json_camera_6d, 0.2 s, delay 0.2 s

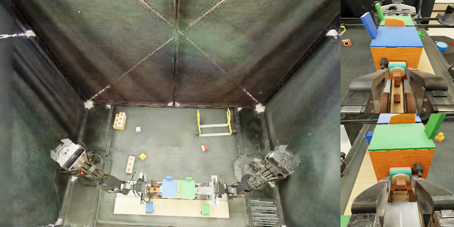R 142 407 1056, -97 8 24, 3 -91 42, 31. L -60 400 1059, 94 17 29, -3 90 -43, 30. Camera 1240, 0 -44 -90
{"right": {"position": [0.142, 0.407, 1.056], "rotation": [-0.248, -0.418, -0.874, 0.032, -0.905, 0.424], "gripper": 0.031}, "left": {"position": [-0.060, 0.400, 1.059], "rotation": [0.332, -0.400, -0.854, -0.032, 0.900, -0.434], "gripper": 0.030}}

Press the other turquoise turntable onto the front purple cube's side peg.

{"right": {"position": [0.137, 0.404, 1.051], "rotation": [-0.227, -0.431, -0.873, 0.050, -0.901, 0.432], "gripper": 0.000}, "left": {"position": [-0.050, 0.394, 1.053], "rotation": [0.338, -0.386, -0.858, -0.076, 0.898, -0.433], "gripper": 0.000}}
